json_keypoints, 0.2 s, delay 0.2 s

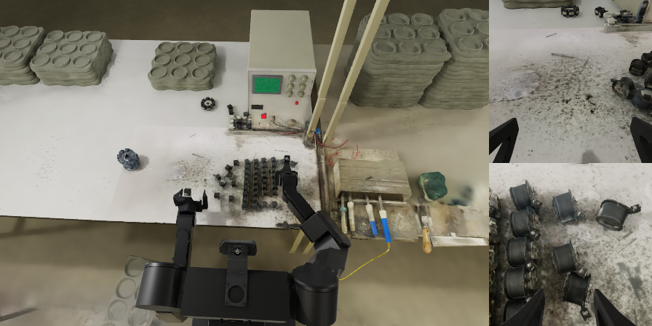R 569 -186 48, 59 -1 -81, -1 -100 0, 41. L 453 233 93, 95 1 -32, 0 -100 -2, 99. Camera -95 -35 1268, 51 3 -86, 3 -100 -1
{"right": {"points": [498.5, -185.2, 144.9, 569.2, -155.3, 47.7, 568.8, -216.7, 47.9]}, "left": {"points": [339.6, 232.4, 131.6, 453.0, 173.6, 91.3, 453.2, 292.4, 94.0]}}

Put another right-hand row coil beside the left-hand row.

{"right": {"points": [506.1, -190.5, 122.3, 574.7, -161.4, 23.2, 573.4, -224.1, 23.7]}}
